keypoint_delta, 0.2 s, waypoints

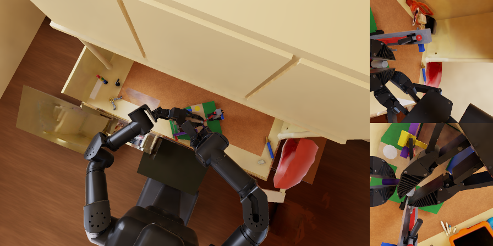R 117 996 79, 20 88 42, 74 -42 52, 10. L 92 965 117, 95 27 -17, -18 0 -98, 12. Camera 1126, 0 99 12, 100 0 0

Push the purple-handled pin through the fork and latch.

R500501501507495505492504495 L500500500502500512498500488
